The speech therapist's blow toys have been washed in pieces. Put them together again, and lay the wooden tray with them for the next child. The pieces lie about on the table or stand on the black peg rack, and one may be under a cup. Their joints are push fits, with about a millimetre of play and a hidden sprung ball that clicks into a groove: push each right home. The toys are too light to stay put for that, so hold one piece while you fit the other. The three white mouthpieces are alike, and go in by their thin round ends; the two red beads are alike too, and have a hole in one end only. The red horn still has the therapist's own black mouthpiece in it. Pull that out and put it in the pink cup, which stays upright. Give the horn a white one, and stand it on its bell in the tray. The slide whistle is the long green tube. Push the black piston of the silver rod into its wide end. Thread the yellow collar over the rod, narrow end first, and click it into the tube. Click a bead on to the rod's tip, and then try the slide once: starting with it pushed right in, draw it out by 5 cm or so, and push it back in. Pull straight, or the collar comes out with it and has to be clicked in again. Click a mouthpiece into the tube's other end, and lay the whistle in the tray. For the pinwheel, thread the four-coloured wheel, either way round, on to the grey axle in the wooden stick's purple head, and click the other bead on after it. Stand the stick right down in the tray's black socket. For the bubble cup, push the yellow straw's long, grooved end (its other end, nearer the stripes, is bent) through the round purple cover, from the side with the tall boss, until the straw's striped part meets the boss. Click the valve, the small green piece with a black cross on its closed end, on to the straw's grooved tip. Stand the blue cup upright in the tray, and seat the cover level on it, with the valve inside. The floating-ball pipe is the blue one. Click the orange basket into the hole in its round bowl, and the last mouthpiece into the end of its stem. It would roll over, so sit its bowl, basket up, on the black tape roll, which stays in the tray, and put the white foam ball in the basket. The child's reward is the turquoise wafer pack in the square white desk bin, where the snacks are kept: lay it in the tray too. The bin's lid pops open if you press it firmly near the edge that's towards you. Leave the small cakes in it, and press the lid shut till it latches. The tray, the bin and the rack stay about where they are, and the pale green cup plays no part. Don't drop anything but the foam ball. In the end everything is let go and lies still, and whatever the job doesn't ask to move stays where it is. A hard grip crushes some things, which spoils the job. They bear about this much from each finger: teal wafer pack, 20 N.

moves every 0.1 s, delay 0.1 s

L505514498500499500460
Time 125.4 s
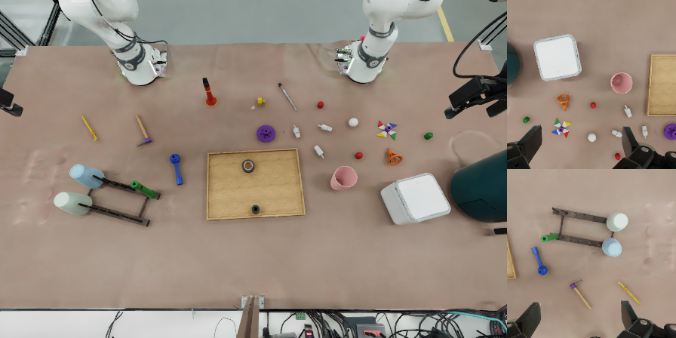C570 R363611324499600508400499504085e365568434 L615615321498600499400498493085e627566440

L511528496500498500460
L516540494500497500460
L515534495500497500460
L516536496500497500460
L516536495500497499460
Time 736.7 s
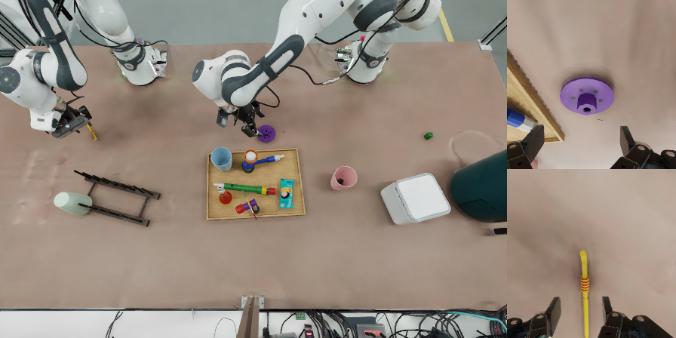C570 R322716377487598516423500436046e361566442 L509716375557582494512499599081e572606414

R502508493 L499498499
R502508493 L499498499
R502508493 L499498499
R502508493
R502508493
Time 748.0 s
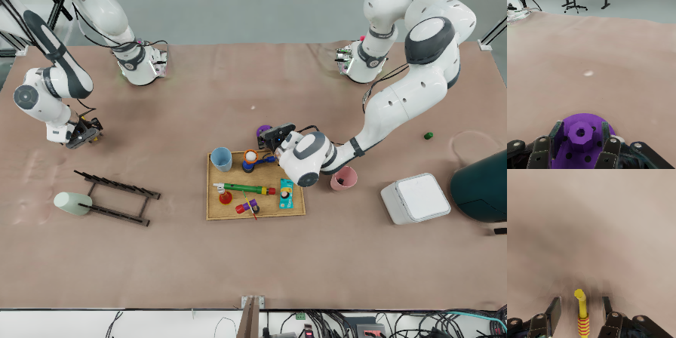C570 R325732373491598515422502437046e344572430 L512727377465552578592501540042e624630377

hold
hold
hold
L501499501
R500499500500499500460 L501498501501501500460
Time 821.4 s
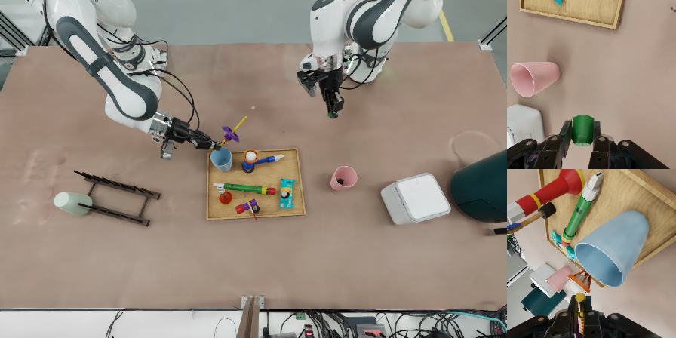C570 R469694343584552486473563573007e367576416 L570687370528588461477545586024e629565461

L442499507499500506490
L450503507500500504490
L448504506500500504490
L447504505499500504490
L442502504498501505490
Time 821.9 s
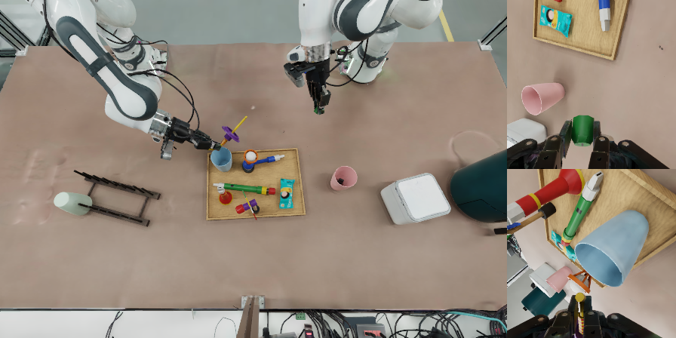C570 R469694343584552486473563573007e367576416 L557683371521587456476549584024e627564460

L450504504499501504490
L448504503498502504490
L447503502498502504490
L441502502497502505490
L450504503498502504490
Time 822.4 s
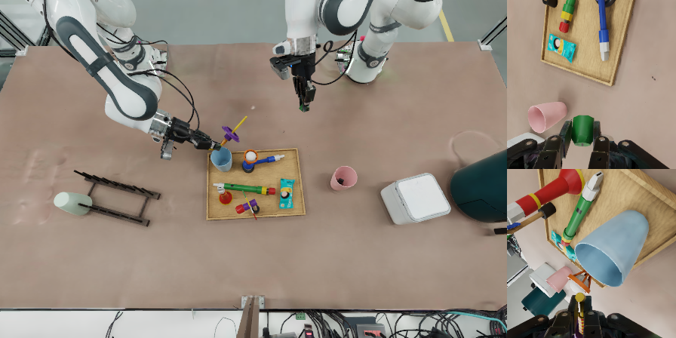C570 R469694343584552486473563573007e367576416 L543679371515586450475552582024e623565458

L447504503498502504490
L445504503498502504490
L440502503497502505490
L449505504498501504490
L447506504498501504490
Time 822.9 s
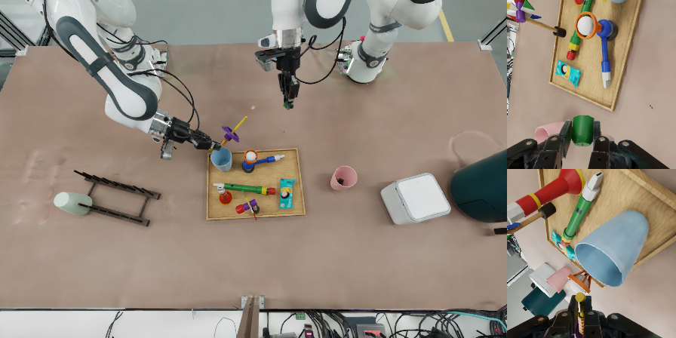C570 R469694343584552486473563573007e367576416 L528674371508583444474556579024e619565454

L446507504498502503490
L441505503497502504490
L440506502497502504490
L444509501498501504490
L451512500499501503490
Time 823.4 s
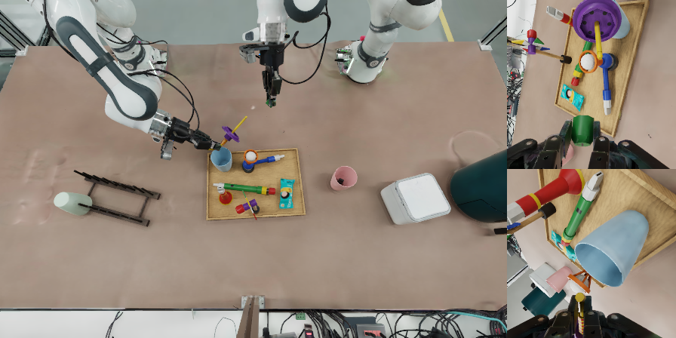C570 R469694343584552486473563573007e367576416 L513671371501579439474559576024e613566450

L458516498
L465518497
L469519497
L474518500
L477518501
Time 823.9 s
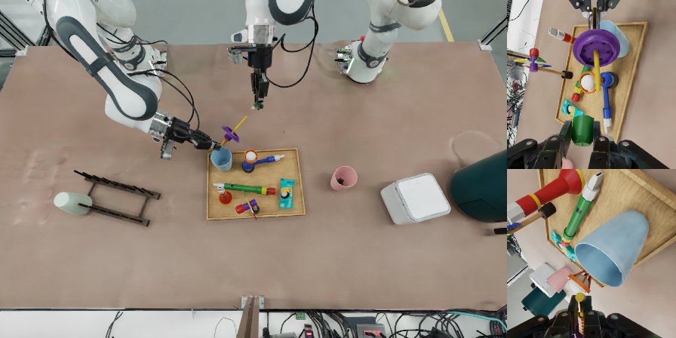C570 R469694343584552486473563573007e367576416 L504671368498578437473560575024e607568445

L479518501
L479518501
L481518502
L481518501
L481519501
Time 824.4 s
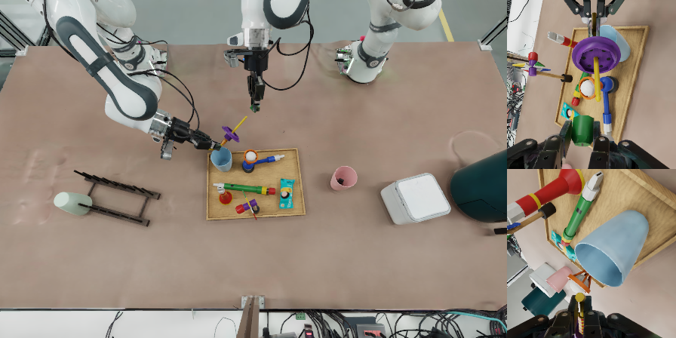C570 R469694343584552486473563573007e367576416 L501672366498578437473560575024e605569443

L482518502
L484517503
L485517504
L486516504
L487515505
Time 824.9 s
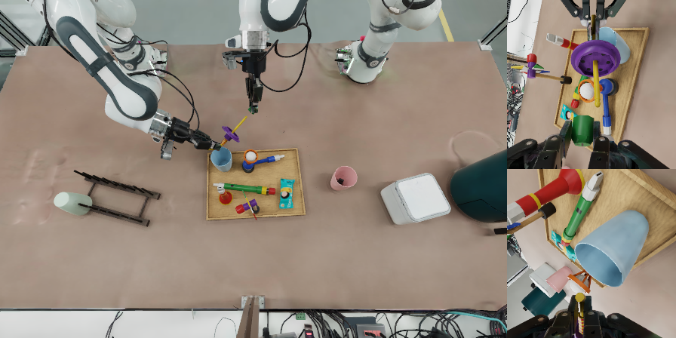C570 R469694343584552486473563573007e367576416 L500673366498578437473560575024e603570441

L487515505
L487515505
L487515505
L487515505
L488515505
L491513503
L495509501
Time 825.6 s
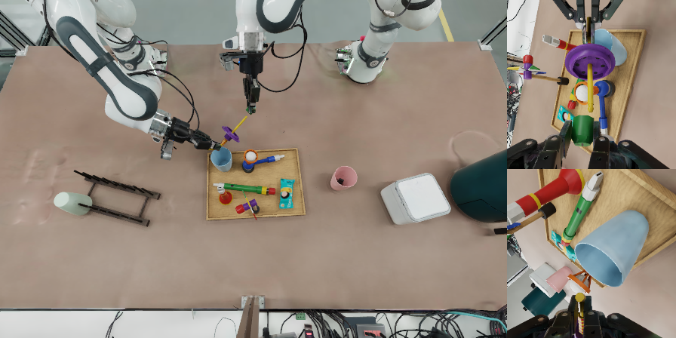C570 R469694343584552486473563573007e367576416 L497675367499578438473559576024e601571440

L499504499
hold
hold
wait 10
L501500501497499501490
L501501501496498503490
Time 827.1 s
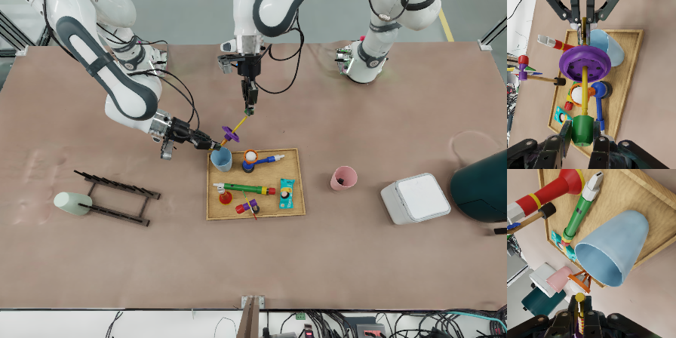C570 R469694343584552486473563573007e367576416 L496677366499579438473559576024e599572439

L500502502497498502490
L500504502
L500504501
L500504499
L500505499
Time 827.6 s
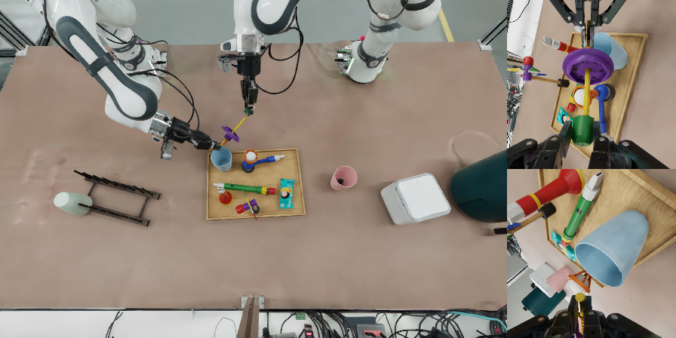C570 R469694343584552486473563573007e367576416 L496677366499577436471561574024e599572439

L499505500
L499505501
L499505501
L499505501
L499505501
L499505501
L499505501
L499504501
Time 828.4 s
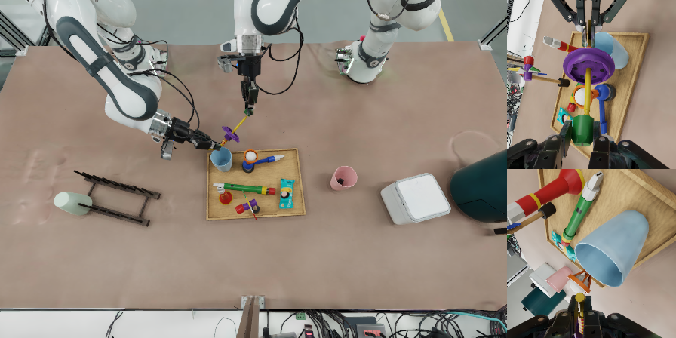C570 R469694343584552486473563573007e367576416 L496677366499577436470561573024e599572439

L499502500
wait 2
L499498499
L499498499
L499498499
L499498499
L499498499
L499498499
L499498499
hold
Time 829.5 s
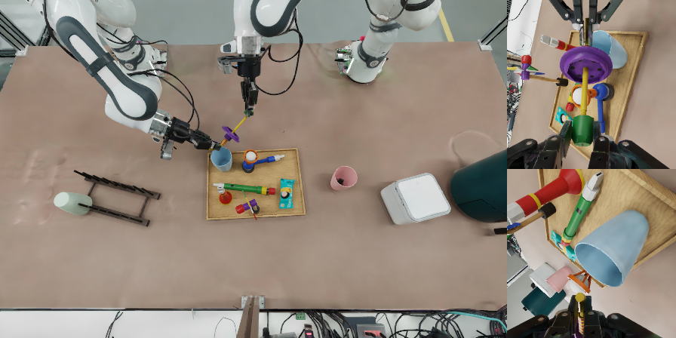C570 R469694343584552486473563573007e367576416 L496678366499577436470561574024e598572439

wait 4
L499501500
L498501499
L496503497
L495504496
L493506494
L491507493
L489508492
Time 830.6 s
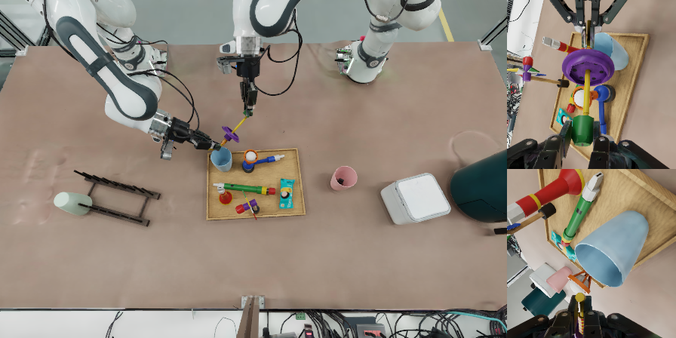C570 R469694343584553486473563573007e367576416 L495678365499577436470561573024e598573438

L488509491
R503499502 L489508492
R504498503 L488508492
R506497504 L487509491
R507497505 L487508491
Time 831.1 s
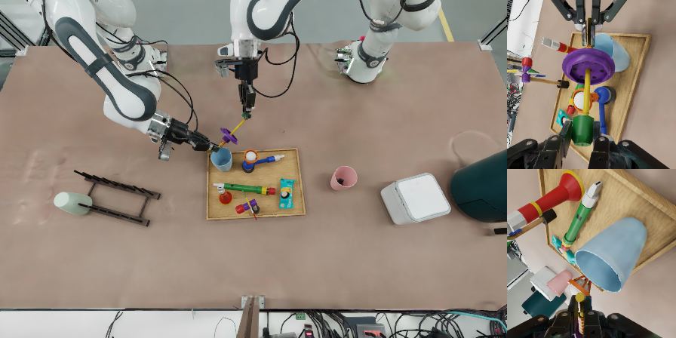C570 R467695342583554485473563573007e367576416 L494679364500577436470561573024e596574437

R508496505 L486509490
R509496506 L484510490
R510495507 L485509490
R511495508500497498494 L486508492
R512494508500497498494 L486508493
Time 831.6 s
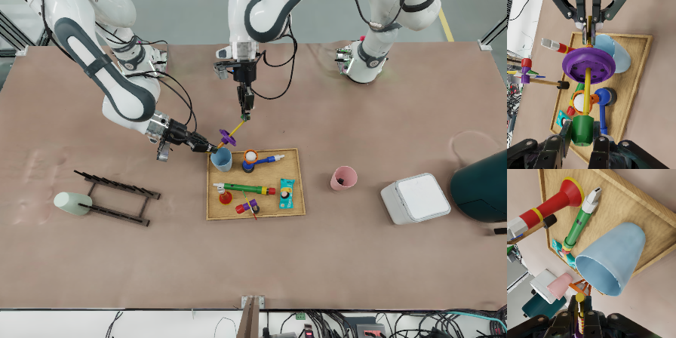C570 R466695341582554484473562573007e367576416 L493680363501576436470562573024e595575436

R513494509500497497494 L487507493
R514494509501497497494 L487507494
R514493509501497497494 L487506494
R514493509501497497494 L488506494
R514493509501497497494 L488506494
R514494510501497497494 L488506494
R514494510501497497494 L491504497
R514494510501497497494 L494502500500501501490
R514494510501497497494 L498499503500500500490
R514494510501497497494 L501497506
R513494509501497497494 L504495508501499499490
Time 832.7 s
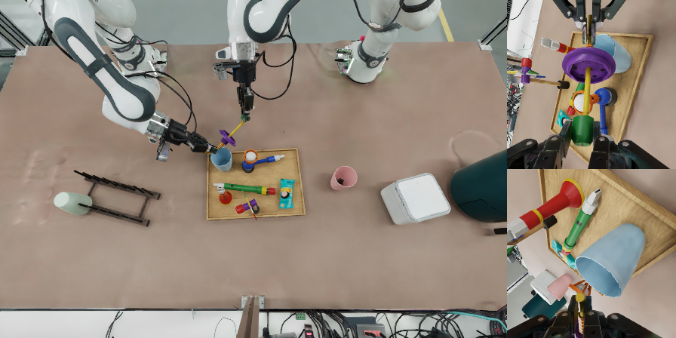C570 R466695341582555484473562573007e367576416 L493680363501576435470562573024e595575436

R512494509501497497494 L505494508
R511495508501497497494 L506493509501499500490
R510495507501498498494 L507493509
R509496507 L509493511502498500490
R507497506 L510493512503498500490
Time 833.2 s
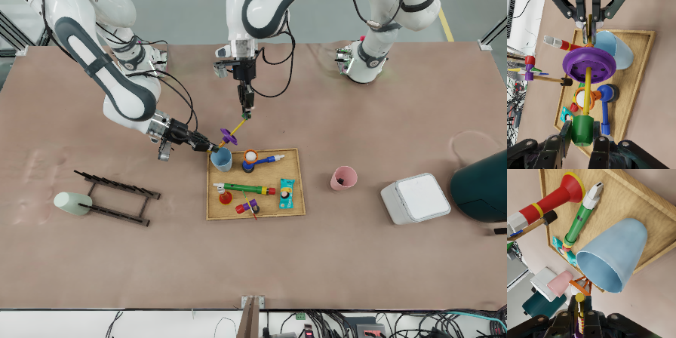C570 R467694341583554484473563573007e367576416 L494679363504575434471564571024e595575437

R506498506 L510493512503498501490
R505499505 L509494511503499501490
R504499505 L508495511503499501490
R503500504 L508497510503499501490
R502500504 L507497510503499501490
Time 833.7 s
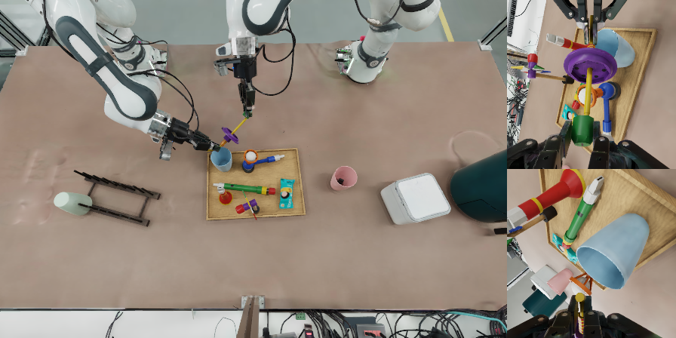C570 R469694342583553485473563573007e367576416 L495678364505575434471565571024e595574437

R502500504 L507498510503499501490
R502500503 L507498510503499501490
R502500503 L507498510503499501490
R502500503 L507498510503499501490
R502500503 L507498510503499501490
R501500503 L506498509503499501490
L505498507
R497501500 L504499504
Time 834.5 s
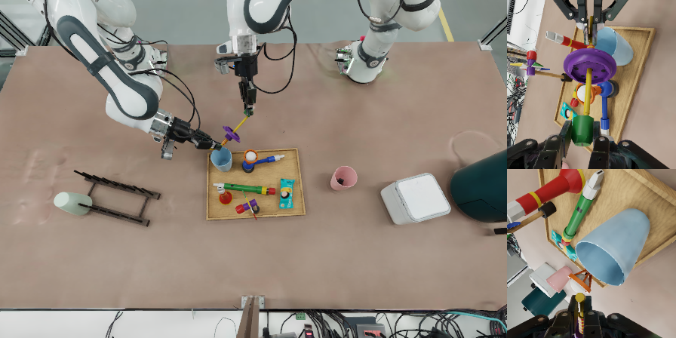C570 R470693343584552486473563573007e368576416 L496677366505576435469563571024e596573438

R495502498 L503501502
R494502497 L503502502
R494503497 L502503501
R494503497 L502503501
R494503497 L502503501
R494503497 L502503501
R494503497 L502503501
R494503497 L502502501
R494502497 L502502501
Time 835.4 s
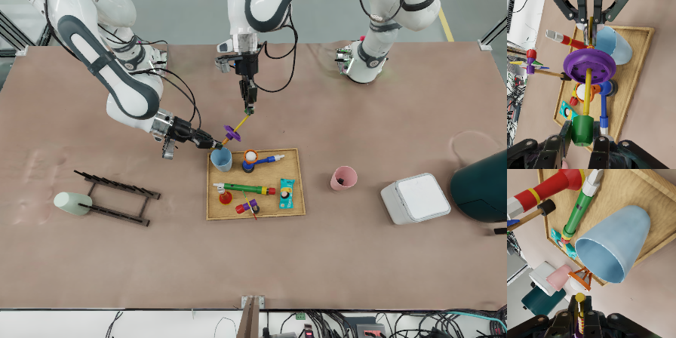C570 R471693344584552486473563573007e368576416 L496677367505576435469563571024e597573439

R495502498 L501500500
R496502499
R497501500
R498501500
R498501500 L502500499501503501490
R498501500 L503501498501504502490
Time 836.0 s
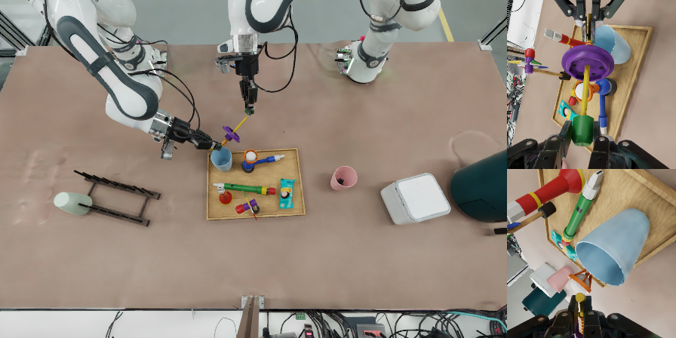C570 R470693343584552486473562573007e368576416 L496677367504576436469562572024e597573439

R498501500 L506502497501505502490
R497501500 L508502496500505502490
R498501500 L506501496499504501490
R498501500 L503500496498503501490
R498501500 L500500495498502500490
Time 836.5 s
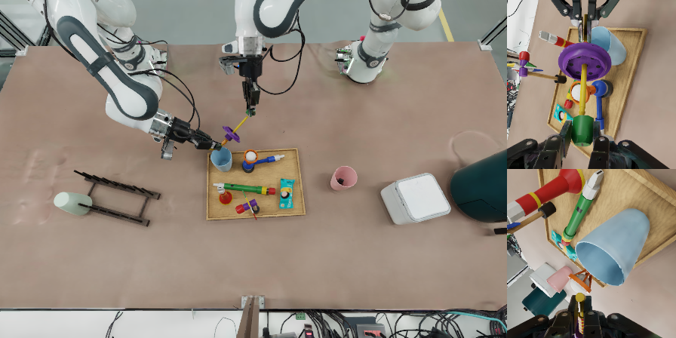C570 R470693343584552486473562573007e368576416 L498678366500578438470559575024e599572439

R498501500 L497500495498502500490
R498501500 L497499494497502500490
R498501500 L498499494497502500490
R498501500 L498499494497502499490
L498499494497502499490
L498499494497502499490
L498499494497502499490
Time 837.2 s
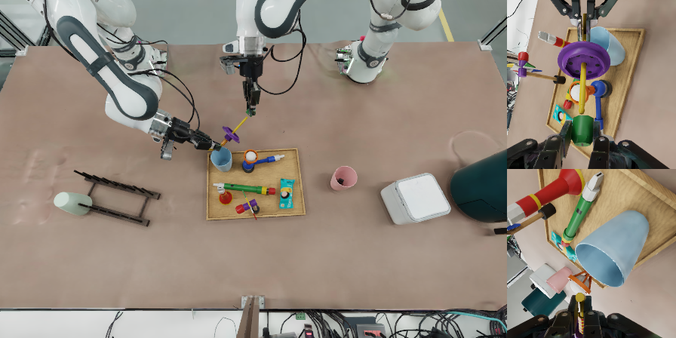C570 R469694343584553486473562573007e368576416 L498679367499578438470559575024e600572439

L498499494497502500490
L498499494
L498500494
L499500494
L499500494
L499500494
L499499494
L499499494
L499500496
L499500497
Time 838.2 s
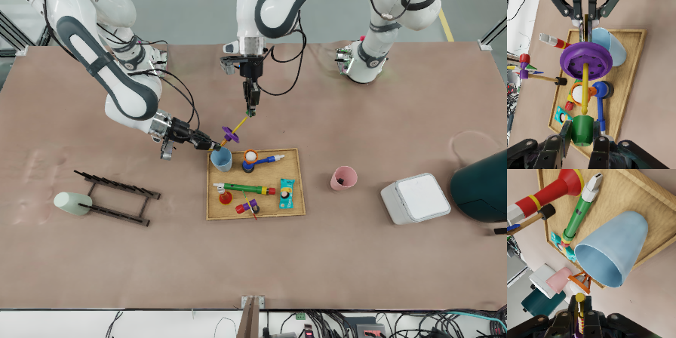C570 R469694343584553486473562573007e368576416 L498678366498578437471560575024e600572439

L499500497
L499500497
L499500497
L499501498
hold
hold
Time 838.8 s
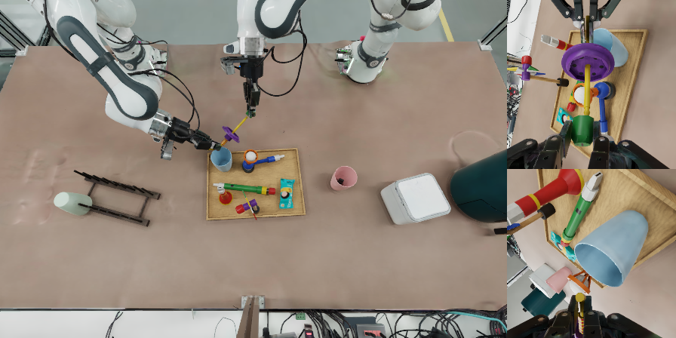C570 R469694343584553486473562573007e368576416 L498678365498577436473561574024e600572439

hold
hold
hold
hold
hold
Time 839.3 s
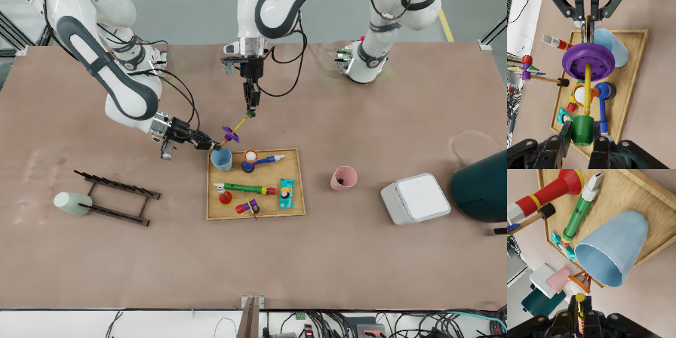C570 R469694343584553486473562573007e368576416 L498678365498577436472561574024e600572439

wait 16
L498499498
L497500497
L495501496
L493502494
L490503493
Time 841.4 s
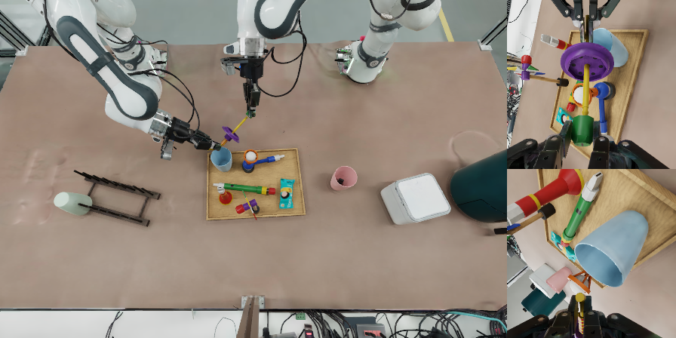C570 R469694343584553486473562573007e368576416 L498679365498577436472561574024e599572439

L488504491
L487505491
L487505490
L490503492
L491503492
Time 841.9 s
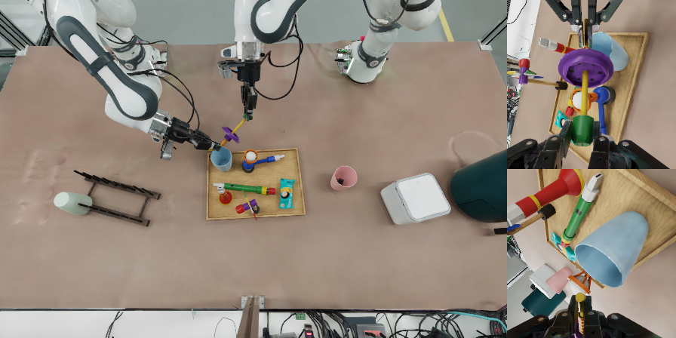C570 R469694343584553486473562573007e368576416 L495681363498577436472561574024e597573437

L491502492
L491502493
R501499501 L490502492
L490503492
L491502493
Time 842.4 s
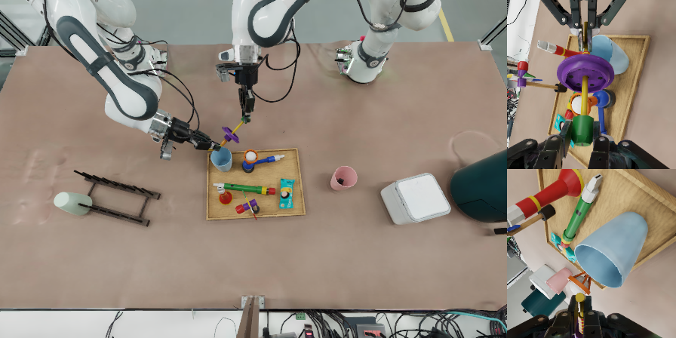C570 R469694343583553486473562573007e367576416 L493682362497577436472561574024e595575435

R502499502 L492501494
R504498502 L493501494
R505498503 L494501495
R505498503 L494501495
R505498503 L494501495
R505498503 L494501495
R505498503 L494501495
R505498503 L494500495
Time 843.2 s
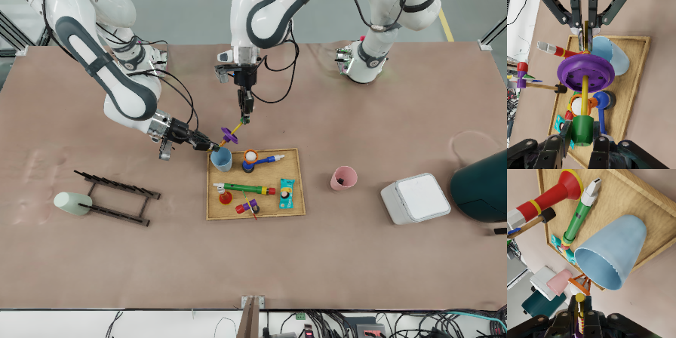C570 R468694342583554485473562574007e367576416 L492682361498577436472561574024e595575435

R505498503 L494500495
R505498503 L494500495
R505498503 L494500495
R505498503 L496499498500499500490
R505498503 L499499500
R505498503 L501498502
R505498503 L503497504499499499490
R505498502 L503497504500499499514
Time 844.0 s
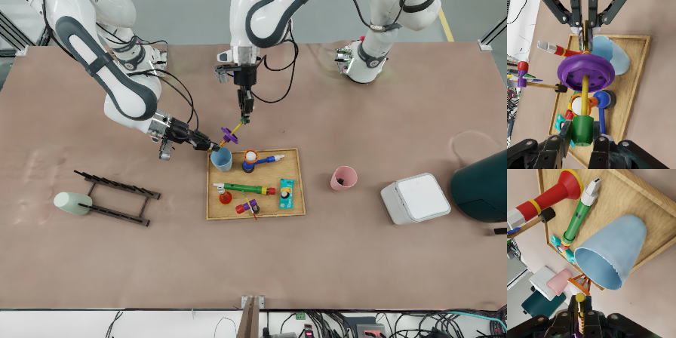C570 R468694342583554485473562574007e367576416 L493682361499577436472561574024e594575435

R504498502 L503497503500499499513
R503498501 L502497502500500500513
L502497501500500500505
R494502494 L502497501
R491503492 L502497501
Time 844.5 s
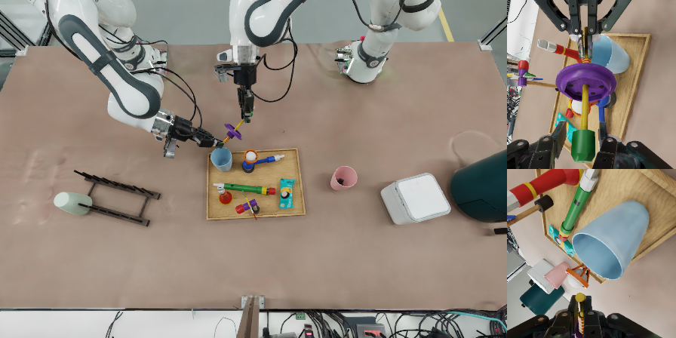C570 R472693345585552488472562573007e368576416 L493682362499576435472562573037e594575435

R490503491 L502497501
R491502492 L502497501
R493502493 L502497501
R493501494 L502497501
R494501494 L502497501
R494501494 L502493505
R494501494 L502489508
R494501494 L502483513
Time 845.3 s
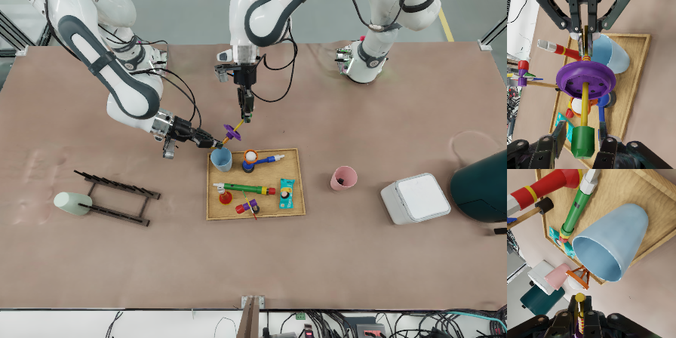C570 R471693345584552487472562573007e368576416 L493682362499576435472562573037e594575435

R494501494 L503478518
R494501494 L505475522
R495501495 L507474526
R497497496495498501494 L509467522
R499494497491494500494 L511460518501500499500
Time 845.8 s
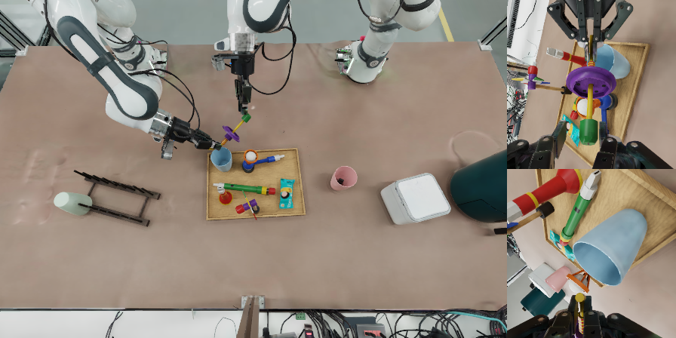C570 R469694343584553486473562573007e368576416 L491674366498575434471563572037e597573438

R499491498487491500494 L512454512
R500492499489492500494 L512464509
R500491499489491499494 L511464510501501499500
R500491500488490499494 L509463511
R501490500486488499494 L508460512502502499500
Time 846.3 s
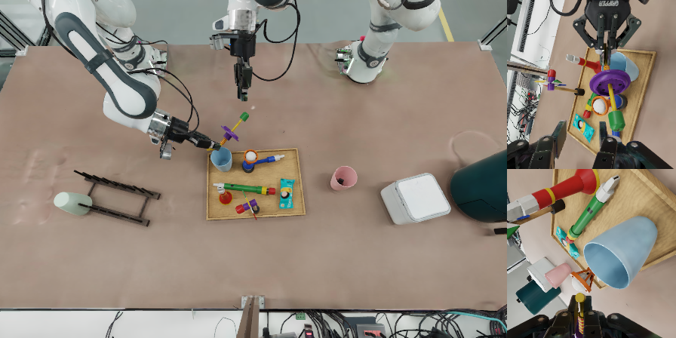C570 R469692342584552487466570563007e368575418 L491659367496573431471565570037e602570444

R500492500489491499494 L508468512
R500490500487489499494 L506481520501502499500
R500488500483486499494 L504495529500502499500
R500487500482485498494 L504520528
R500486499482486498494 L506538523500501499500
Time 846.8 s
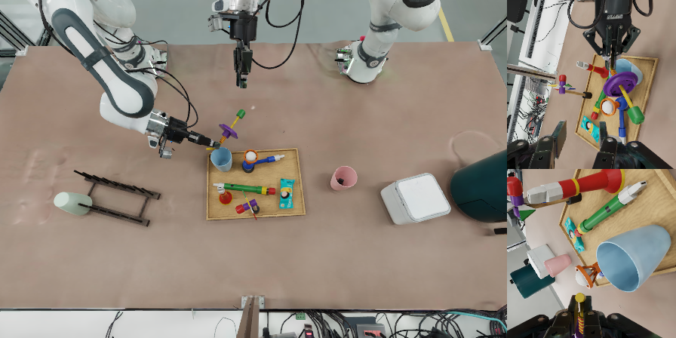C570 R469689342585551489459579546007e368575419 L491649371494571430472566570037e606568448

R500487499484488498494 L508549514499501500500
R501490500488491498494 L506541507
R501491501488491498494 L502544504
R501491501487490498494 L499546502500502501500
R500490500486489498494 L497551501499502501500
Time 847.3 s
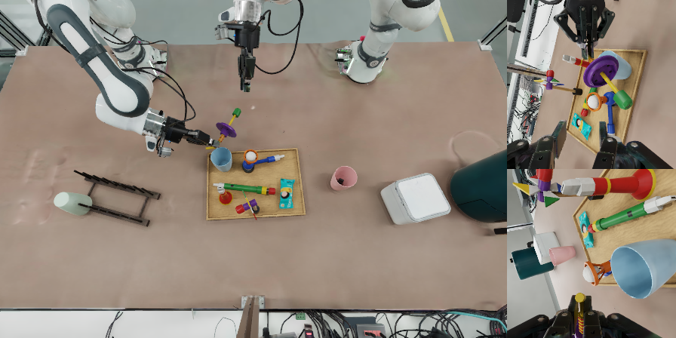C570 R469686342587549491455585526007e367574420 L493661376493570429473567569037e605568447

R500491500489491498494 L498543501
R500490499489491498494 L498546501500502501500
R500490499487490498494 L497547501
R500489500485489498494 L498551501499502502500
R500490500488491498494 L499543502
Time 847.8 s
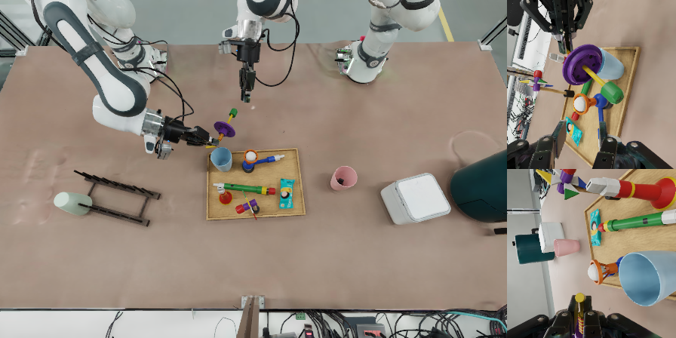C570 R469684342588547493453588508007e367573421 L493676376491568427473569567037e600571443

R500489500487491498494 L499545503500502501500
R500488499485489498494 L498547503500502501500
R500488499486490497494 L498541502
R500487499483488497494 L499542503500502501500
R499486499480487497494 L499541503
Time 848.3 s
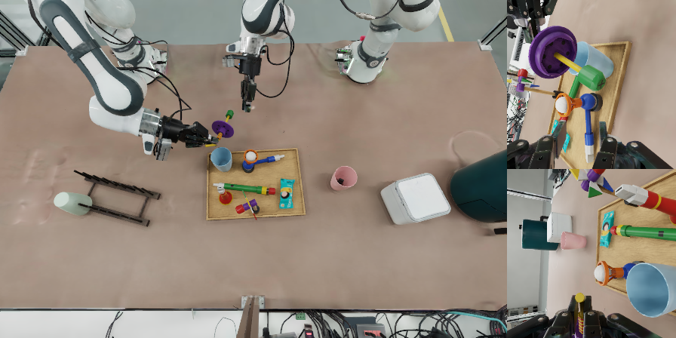C570 R469681341589545495454588489007e367573422 L492690376489566426473570566037e594574439

R499484499478485496494 L499530502
R499483498477484496494 L500521502
R499482498476484496494 L499511502
R500483498475485496494e500499503 L498505501
R500483498475485495494 L497504501
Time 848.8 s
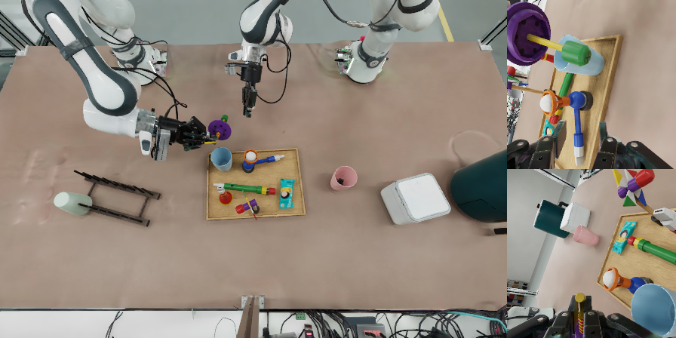C570 R468676341591542499461582458007e366572423 L493698376489566426474570566037e590577436

R500483499475485496494 L497504501
R500483499475485496494 L497504501
R501483499475485495494 L497504501
R500483499475486495494 L497504501
R499483498476486495494 L498504501
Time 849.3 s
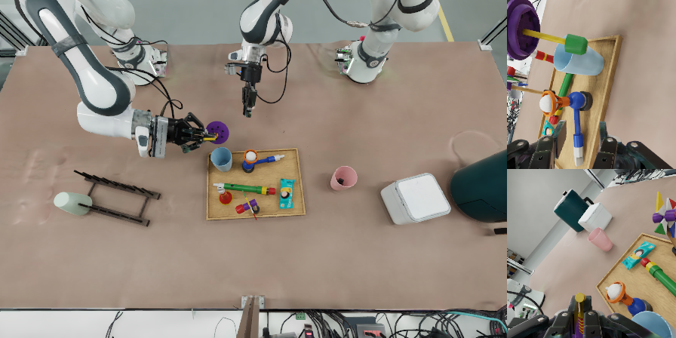C570 R468671340592539502474566429007e366572424 L493698376488566426474570566037e590577436

R498483498475486494494 L499504501
R498482498475486494494 L499503500
R498482498475486494494 L499503500
R498483498475486494494 L500503500
R499483497475487493494 L500503500
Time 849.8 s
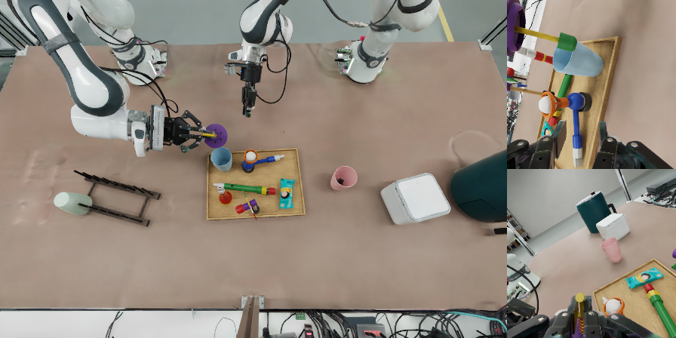C570 R468666340593535506490542410007e365572424 L492698377488566426473570567037e590577436

R499483497475487493494 L499503500
R498487497475487493494 L499503500
R498491496475487492494 L499503500
R499508496478489493494 L499503500
R500525496482491493494 L499503500
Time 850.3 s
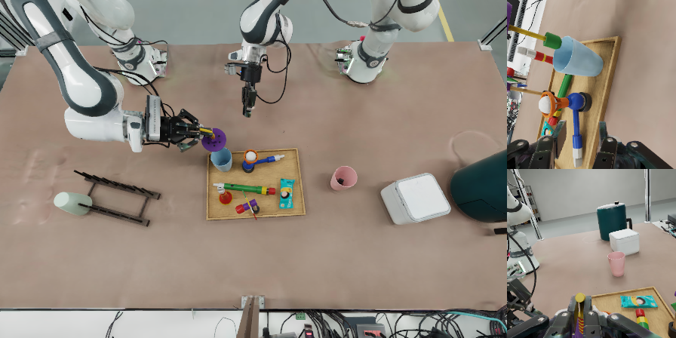C570 R468662339594533510506512401007e364572423 L492698377488566426473570567037e590577436

R501538497489493493494 L499503500
R503545496495496494494 L499503500
R505545496498498495494e488526458
R506540496499498496494e492524463
R507533496499498497494
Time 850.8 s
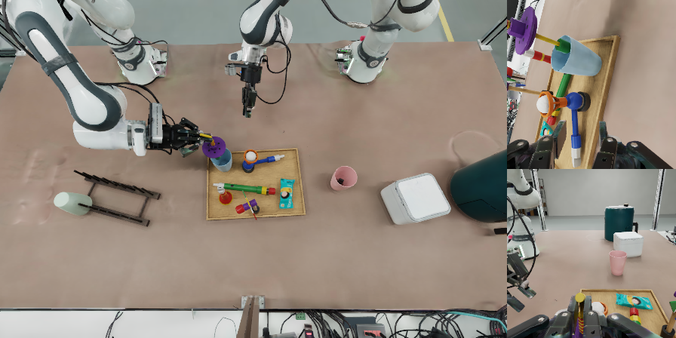C570 R466673340594531511512500401007e361576416 L492699377488566426474570567037e590577436

R508525494
R508517494
R508515494
R507515495
R506516495
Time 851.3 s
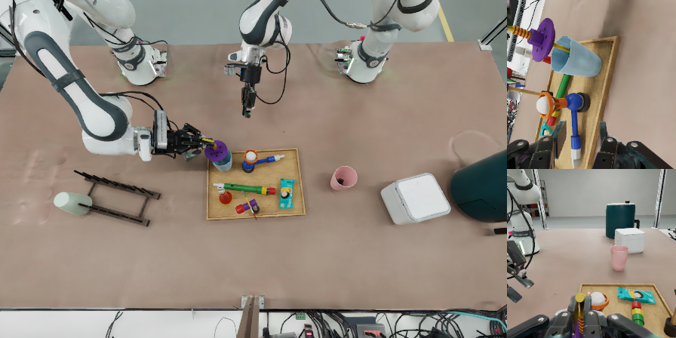C570 R466680340595530512512501401007e360580410 L492699377488566426473569567037e589578436

R506515495
R506516495
R507516495
R507514496
R507512496
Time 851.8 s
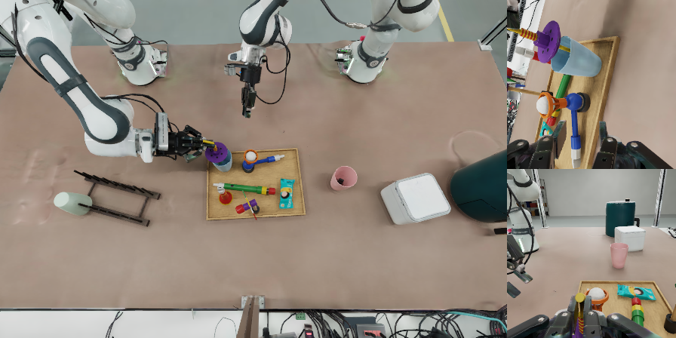C570 R466683340595530512512500401007e359581409 L492699377488566426473569567037e589578436

R507510496
R506508496
R506508496
R506508496
R506508496
R506508496
R507508496
